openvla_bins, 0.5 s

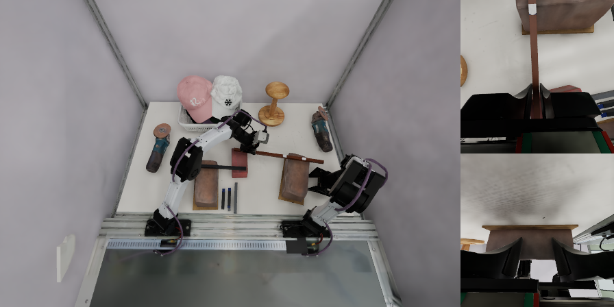R 382 143 983, -38 40 83, -24 83 -51, 66. L 122 -12 1025, 73 47 49, -23 85 -48, 14. Camera 964, -1 -51 -86

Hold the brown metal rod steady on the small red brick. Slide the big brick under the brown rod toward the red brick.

112 123 131 130 129 127 195 128 127 127 128 128 128 0
